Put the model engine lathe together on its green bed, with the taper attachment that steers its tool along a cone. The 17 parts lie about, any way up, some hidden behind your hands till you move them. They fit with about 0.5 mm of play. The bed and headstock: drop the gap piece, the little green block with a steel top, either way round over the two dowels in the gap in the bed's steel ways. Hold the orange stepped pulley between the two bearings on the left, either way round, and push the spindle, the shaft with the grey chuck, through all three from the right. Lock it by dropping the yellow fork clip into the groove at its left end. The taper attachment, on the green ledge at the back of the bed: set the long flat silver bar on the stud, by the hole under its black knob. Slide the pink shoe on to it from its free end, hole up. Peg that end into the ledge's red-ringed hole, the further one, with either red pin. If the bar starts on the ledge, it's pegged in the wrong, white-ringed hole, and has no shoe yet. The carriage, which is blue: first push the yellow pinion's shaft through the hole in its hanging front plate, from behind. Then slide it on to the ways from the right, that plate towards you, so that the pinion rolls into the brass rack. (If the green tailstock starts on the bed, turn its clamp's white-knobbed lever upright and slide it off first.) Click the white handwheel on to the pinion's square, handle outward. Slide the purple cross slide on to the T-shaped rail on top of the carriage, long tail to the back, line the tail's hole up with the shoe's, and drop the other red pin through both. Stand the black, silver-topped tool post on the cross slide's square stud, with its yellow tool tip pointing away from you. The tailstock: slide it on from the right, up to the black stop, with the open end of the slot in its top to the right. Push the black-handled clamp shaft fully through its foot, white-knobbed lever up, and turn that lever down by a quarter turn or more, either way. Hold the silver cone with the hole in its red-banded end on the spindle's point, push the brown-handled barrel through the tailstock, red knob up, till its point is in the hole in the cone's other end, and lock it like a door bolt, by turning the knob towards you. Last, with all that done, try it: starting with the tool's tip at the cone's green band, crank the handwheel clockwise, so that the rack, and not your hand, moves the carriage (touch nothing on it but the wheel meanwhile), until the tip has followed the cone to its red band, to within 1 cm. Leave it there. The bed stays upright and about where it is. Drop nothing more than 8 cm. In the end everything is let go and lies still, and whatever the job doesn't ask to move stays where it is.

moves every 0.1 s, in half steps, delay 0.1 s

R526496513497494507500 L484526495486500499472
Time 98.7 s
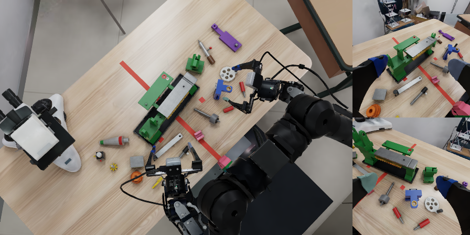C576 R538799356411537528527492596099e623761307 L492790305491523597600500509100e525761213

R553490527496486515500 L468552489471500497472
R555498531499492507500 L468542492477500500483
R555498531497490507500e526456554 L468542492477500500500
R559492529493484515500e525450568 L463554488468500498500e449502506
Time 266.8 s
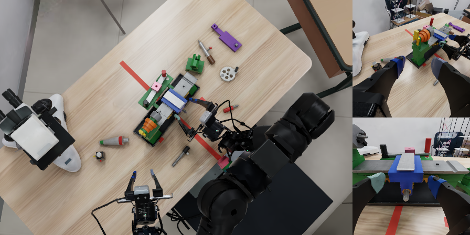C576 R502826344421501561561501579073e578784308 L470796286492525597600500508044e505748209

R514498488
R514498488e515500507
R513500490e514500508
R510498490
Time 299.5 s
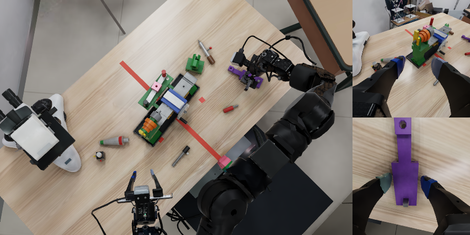C576 R565849379484598507546501589045e604767342 L470796286492525597600500508044e505748209

R499500502500500500489
R497498500500500500490
R499500502500500500490
R497500500499500502490
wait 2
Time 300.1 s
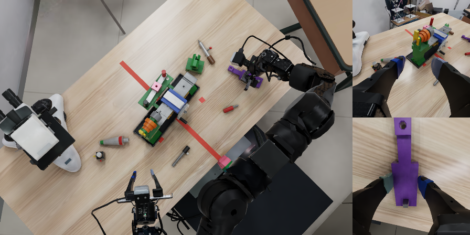C576 R565849379484598508546501589040e604767342 L470796286492525597600500508044e505748209

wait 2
R497470497
R492440494
R470418483503504503490
R453412470503506500490
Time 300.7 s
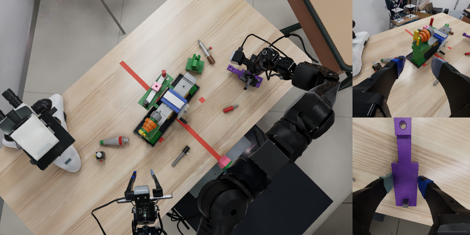C576 R563842378484599507547501588040e606765342 L470796286492525597600500508044e505748209

R435416453500504503490
R425420450500502503490
R433438456500502503490
R432450461501502506490
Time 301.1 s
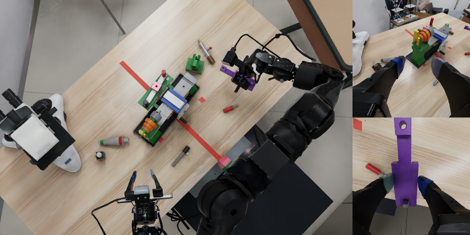C576 R552827370486599508552500586040e607763343 L470796286492525597600500508044e505748209

R440460460500502503490
R436464459500502503490
R433468459502502504490
R431472458502502504490
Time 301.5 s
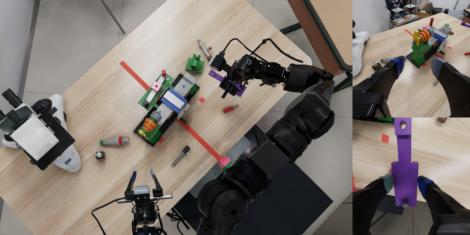C576 R540819361486599509555500584040e599768344 L470796286492525597600500508044e505748209

R431478455500502503490
R430482454
R430486454499502504490
R433494456
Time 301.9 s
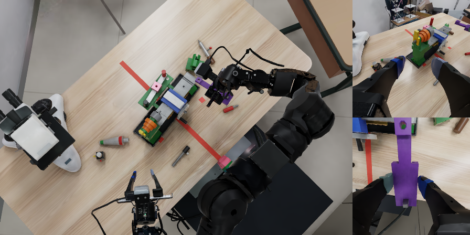C576 R527816352486598510557500582040e588772343 L470796286492525597600500508044e505748209

R435504456499504502490
R441506458
R460504470
R468508479500502500490
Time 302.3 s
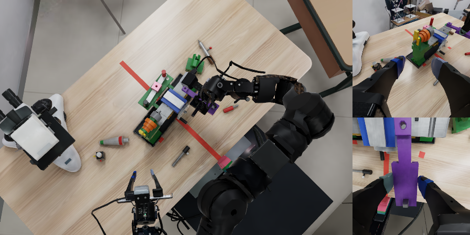C576 R517816346485598509558501581040e578775342 L470796286492525597600500508044e505748209

R473514483
R472514480
R477510484502502501490
R482508488e483514471
